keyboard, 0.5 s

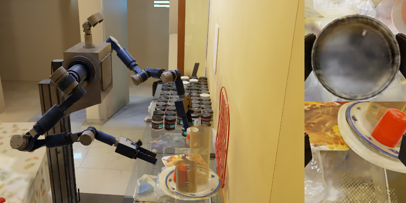R 5 755 1322, 92 38 -10, 1 -27 -96, 86. L 205 770 1712, 24 97 -9, -36 0 -93, 69. Camera 836, 0 34 94, 100 0 0

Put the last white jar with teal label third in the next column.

L> a9 r19 w43 e12 x20
